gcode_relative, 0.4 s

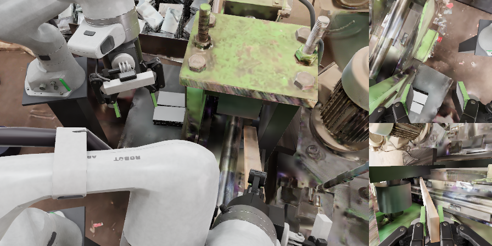R 506 -335 393, 39 53 -75, -26 -72 -64, 19. L 294 -125 409, 6 -34 -94, -98 -18 0, 74. Camera 347 -490 974, 7 48 -87, 99 -14 0

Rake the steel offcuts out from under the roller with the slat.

T1 G91 G1 X-6.9 Y-21.9 Z12.5 A-2.7 B1.1 C0.2 S0.4
T2 G91 G1 X0.0 Y0.0 Z0.0 A0.0 B0.0 C0.0 S74.9
